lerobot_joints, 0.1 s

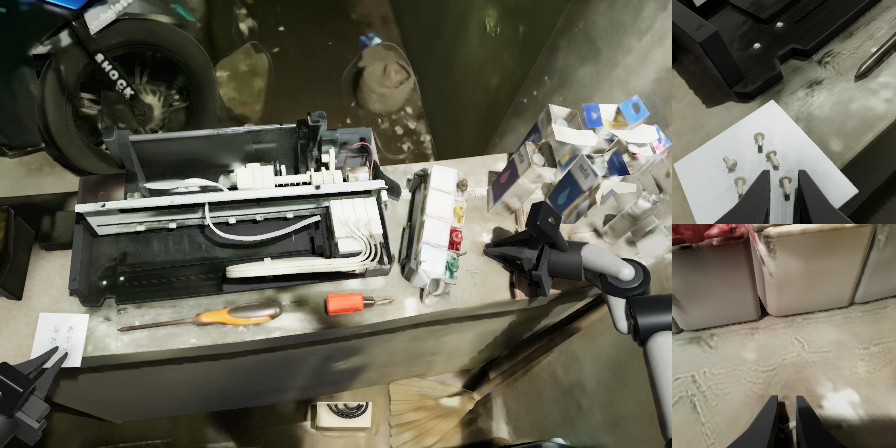R joints -6 35 3 -75 5 -4 -70, 519 -282 12, 40 74 -54, 88 -48 0, 7. L joints -15 75 -61 -83 34 -43 3, 384 347 17, 82 -41 -39, -54 -79 -31, 11. Camera 212 35 713, 46 -9 -88, -7 -100 7
{"right_j1.pos": -5.8, "right_j2.pos": 35.3, "right_j3.pos": 3.2, "right_j4.pos": -75.2, "right_j5.pos": 5.4, "right_j6.pos": -4.1, "right_j7.pos": -70.0, "right_grip.pos": 8, "left_j1.pos": -14.7, "left_j2.pos": 75.3, "left_j3.pos": -60.8, "left_j4.pos": -83.3, "left_j5.pos": 33.8, "left_j6.pos": -42.7, "left_j7.pos": 2.6, "left_grip.pos": 13}

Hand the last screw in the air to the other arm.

{"right_j1.pos": -6.7, "right_j2.pos": 35.2, "right_j3.pos": 3.0, "right_j4.pos": -73.4, "right_j5.pos": 4.7, "right_j6.pos": -6.7, "right_j7.pos": -72.0, "right_grip.pos": 2, "left_j1.pos": -14.7, "left_j2.pos": 75.3, "left_j3.pos": -60.8, "left_j4.pos": -83.3, "left_j5.pos": 33.8, "left_j6.pos": -42.7, "left_j7.pos": 2.6, "left_grip.pos": 13}
